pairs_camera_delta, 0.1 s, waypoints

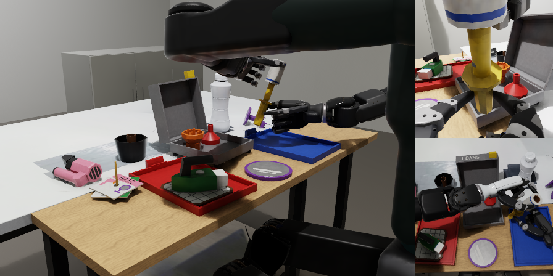R 148 -69 1055, -90 17 -41, -44 -23 87, 19, tips 20 73 204, 16 114 201, 3 69 135, -20 76 137, -43 84 138. L 188 -194 1033, 94 3 33, -31 -29 90, 36, tips 6 84 185, 10 141 181, 20 97 133, 42 104 129, 65 111 125. Camera 349, 0 -96 -29

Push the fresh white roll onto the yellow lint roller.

R: position x=+0 y=-1 z=+2 rotation rx=+0.6 ry=+0.1 rz=-0.1 grip=-19 thumb thumb_x=+0 thumb_y=+0 thumb_z=+0 index index_x=+0 index_y=+0 index_z=+0 little little_x=+0 little_y=+0 little_z=+0 | L: position x=-3 y=+11 z=+2 rotation rx=-0.4 ry=+0.0 rz=+0.3 grip=-36 index index_x=+0 index_y=+0 index_z=+0 little little_x=+0 little_y=+0 little_z=+0
